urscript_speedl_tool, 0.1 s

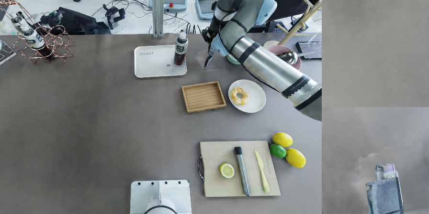R 260 653 592, 0 100 0, 99 0 -17, 9. L -846 582 271, -11 99 -1, 99 11 1, 88. Camera 810, 0 93 36, 100 0 0

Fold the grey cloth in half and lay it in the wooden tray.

speedl(in_tool([-0.068, -0.008, -0.006, 0.00, 0.00, 0.86]), a=5) # right
rq_move(254) # right
speedl(in_tool([0.000, 0.000, 0.000, 0.00, 0.00, 0.00]), a=5) # left
rq_move(0) # left
